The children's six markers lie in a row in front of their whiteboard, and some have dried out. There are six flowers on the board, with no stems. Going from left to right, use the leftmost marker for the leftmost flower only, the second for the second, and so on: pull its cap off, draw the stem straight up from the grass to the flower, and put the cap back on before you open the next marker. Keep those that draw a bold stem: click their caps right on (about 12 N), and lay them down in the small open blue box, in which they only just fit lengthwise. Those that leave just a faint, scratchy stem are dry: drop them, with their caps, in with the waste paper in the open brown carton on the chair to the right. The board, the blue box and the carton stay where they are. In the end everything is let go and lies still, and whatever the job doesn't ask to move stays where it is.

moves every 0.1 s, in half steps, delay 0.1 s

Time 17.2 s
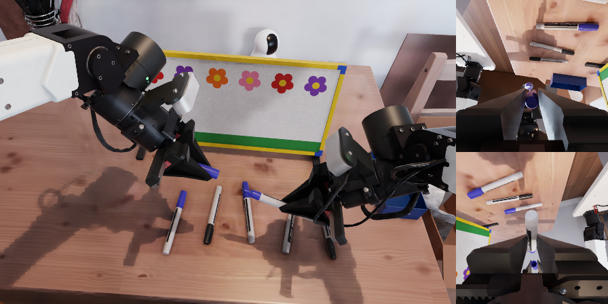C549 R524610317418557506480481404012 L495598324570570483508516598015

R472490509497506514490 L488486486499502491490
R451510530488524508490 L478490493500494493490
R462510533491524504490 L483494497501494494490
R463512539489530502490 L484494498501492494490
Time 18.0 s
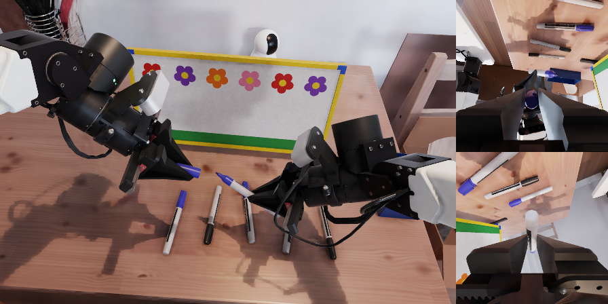C549 R511612324417552519462471412012 L488595322574566489503514599015

R464512536491528501490 L483494499502492496490
R464510540491530501490 L486492500501492494490
R454516547488536503490 L479494497501488494490
R463510539492530503490 L482494498502490496490
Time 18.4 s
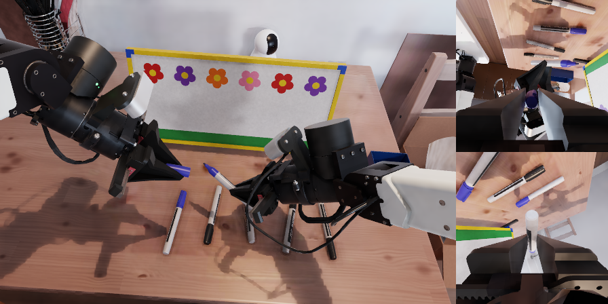C549 R503617329421554529447464423012 L484595322576565495497512599015

R464506543493530504490 L484494498502492496490
R452508551491534504490 L480496499502490496490
R457508543493530504490 L483496499502492496490
R458512542495528503490 L486494500502492496490
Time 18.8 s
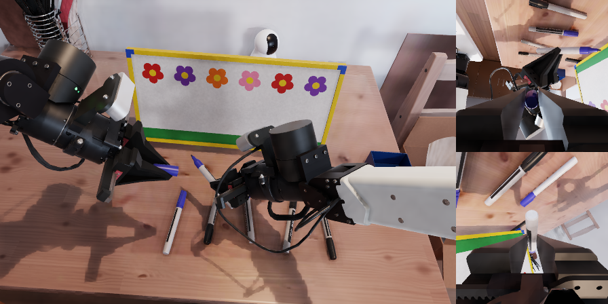C549 R495621335427557538435459436012 L480594322577564501490510599015

R451512552495528503490 L483496499501492494490
R443516555492530503490 L481494501501492494490
R463506539495522503490 L489496498502496496490
R465508538495522503490 L491496497502494496490
